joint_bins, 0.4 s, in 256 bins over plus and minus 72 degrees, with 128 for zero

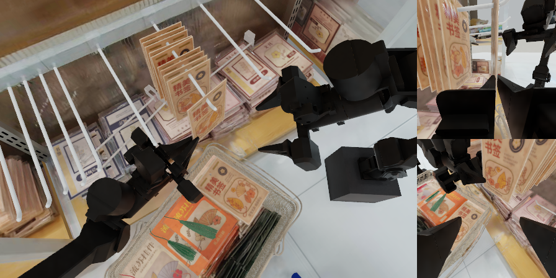R joints 1 69 67 -38 -1 0, 186 -166 252, 39 66 -65, 86 -52 -1, 86. L joints 5 116 63 59 16 -2, 245 -40 216, 24 -96 11, -97 -24 1, 1. Camera 55 29 680, 35 -19 -92, -50 -87 -1

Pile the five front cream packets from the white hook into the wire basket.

128 128 128 128 128 128 255 120 119 122 125 120 130 0
